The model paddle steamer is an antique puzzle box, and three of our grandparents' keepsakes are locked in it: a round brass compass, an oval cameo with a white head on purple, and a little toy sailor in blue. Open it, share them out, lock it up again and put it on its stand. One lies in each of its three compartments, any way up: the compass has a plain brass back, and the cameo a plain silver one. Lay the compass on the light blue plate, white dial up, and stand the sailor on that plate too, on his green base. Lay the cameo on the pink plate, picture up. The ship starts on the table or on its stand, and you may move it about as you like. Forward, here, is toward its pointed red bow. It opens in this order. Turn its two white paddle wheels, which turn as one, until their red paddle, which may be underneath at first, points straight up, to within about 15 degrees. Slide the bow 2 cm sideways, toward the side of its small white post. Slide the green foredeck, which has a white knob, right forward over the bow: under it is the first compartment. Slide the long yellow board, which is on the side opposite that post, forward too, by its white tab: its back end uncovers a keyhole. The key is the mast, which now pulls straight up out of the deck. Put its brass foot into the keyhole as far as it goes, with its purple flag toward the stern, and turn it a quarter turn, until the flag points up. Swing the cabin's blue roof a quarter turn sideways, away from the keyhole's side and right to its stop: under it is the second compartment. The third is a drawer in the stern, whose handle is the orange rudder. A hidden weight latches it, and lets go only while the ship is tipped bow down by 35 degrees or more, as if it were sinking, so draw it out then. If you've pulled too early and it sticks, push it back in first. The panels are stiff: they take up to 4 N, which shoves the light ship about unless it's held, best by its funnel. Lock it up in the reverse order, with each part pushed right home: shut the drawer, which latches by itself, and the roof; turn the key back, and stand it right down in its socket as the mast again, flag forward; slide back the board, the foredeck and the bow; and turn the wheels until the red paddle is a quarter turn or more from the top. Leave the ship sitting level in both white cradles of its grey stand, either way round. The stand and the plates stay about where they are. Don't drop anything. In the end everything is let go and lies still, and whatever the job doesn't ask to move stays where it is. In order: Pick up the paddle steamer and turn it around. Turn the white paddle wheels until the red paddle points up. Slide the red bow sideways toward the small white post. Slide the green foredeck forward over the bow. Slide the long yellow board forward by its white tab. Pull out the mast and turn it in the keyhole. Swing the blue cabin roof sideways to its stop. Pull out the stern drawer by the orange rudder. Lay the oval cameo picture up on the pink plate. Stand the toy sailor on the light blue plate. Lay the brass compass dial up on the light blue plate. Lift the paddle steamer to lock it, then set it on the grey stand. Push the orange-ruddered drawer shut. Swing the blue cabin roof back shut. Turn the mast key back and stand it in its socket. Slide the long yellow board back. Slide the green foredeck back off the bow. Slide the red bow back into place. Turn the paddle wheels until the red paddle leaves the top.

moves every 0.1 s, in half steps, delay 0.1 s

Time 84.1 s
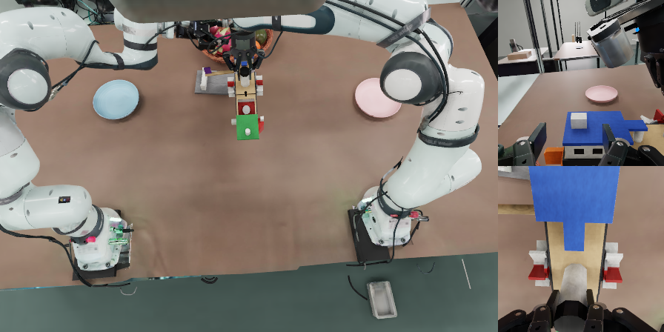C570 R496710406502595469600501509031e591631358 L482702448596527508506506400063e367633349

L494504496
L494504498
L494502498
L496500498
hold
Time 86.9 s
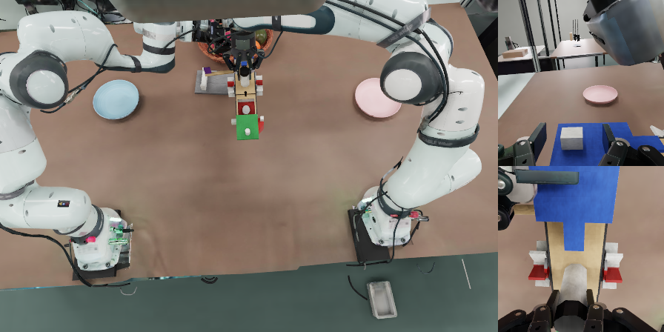C570 R496710406502595469600501509031e591631358 L495707448596528507505505400047e374639353

L498498500500500500460
L496496498500500500468
L496496496500500500476
L496496496500500500476
L496496496500500500476
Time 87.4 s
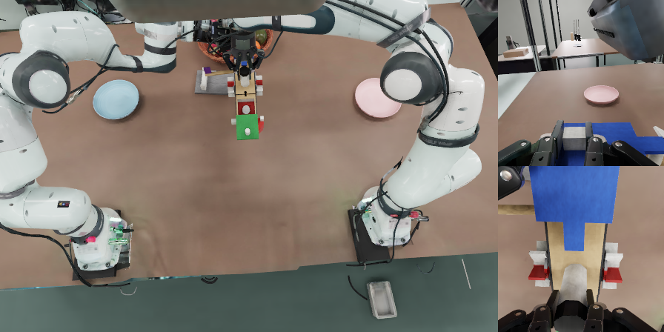C570 R496710406502595469600501509031e591631358 L496707448596528507506505400024e374639354

L496496496
L496496496
L496496496
L496496496
R504500500500492498490 L496496496
R508500501498486498490 L496496496
R520500504498470498490 L496498496
R528500506498454496490 L496498496
R535500509498444494490 L498498498
R537500513498440494490 L498498498
R537500519499440492490
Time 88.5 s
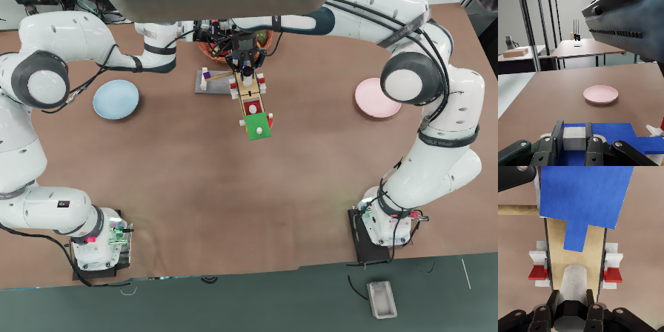C570 R500710406509595471595501532031e591631357 L496706447596528507505505400024e374639354

R534502521499440492490 L496502502
R534504525499440490490 L494504502
R532504529497440490490 L494504502
R532504531497438490490 L494504504
R532502533497440490490 L496504504
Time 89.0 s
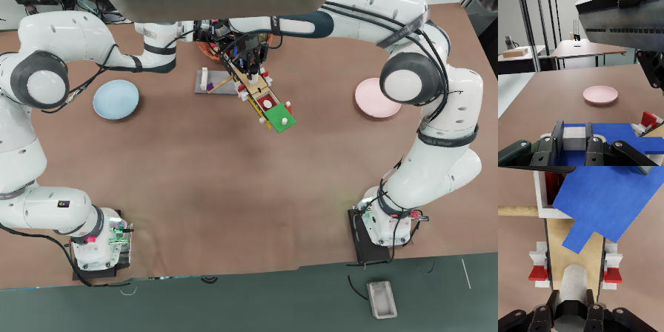C570 R505710409520595477577499564031e590632358 L495706447596529507506505400024e374639353

R529502534497440490490 L498502502
R529500534499440488490
R529500536499440488490
R527500538499440488490
R525500540499440488490
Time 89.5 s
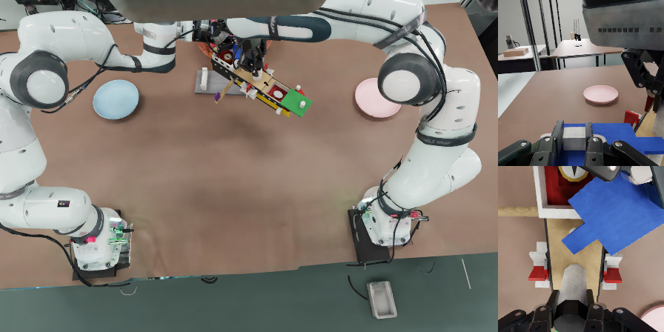C570 R509710414527595487549498587031e589633358 L495707448596529507506504400024e374639353

R525500540499440486490
R521500542499440486490
R521500544499440486490
R517500543501440488490
R515502541501444488490
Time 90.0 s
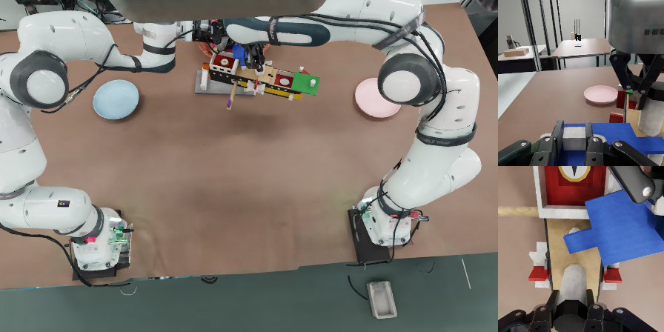C570 R511709419533594498515497599031e589633358 L495706448596528507506504400024e374639354

R511502535501456490490
R509504533501460490490
R510504531503462490490
R507504533503462492490
R508504529503468492490
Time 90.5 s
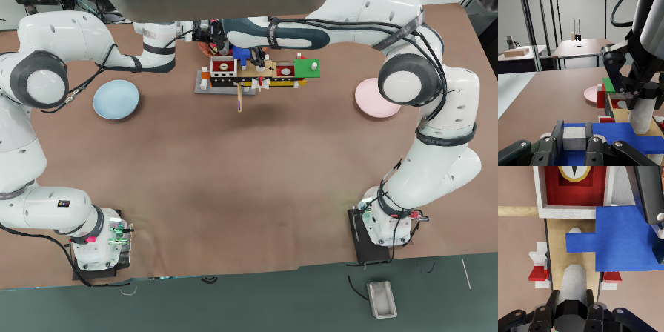C570 R511709424534594506491497600031e588633357 L495707448596528507506504400024e374639354

R510504527503472492490
R510502527503472492490 L504498498
R510502525502476494490 L504498498
R508500523502480494490 L506498498
R509500519502482496490 L506498496
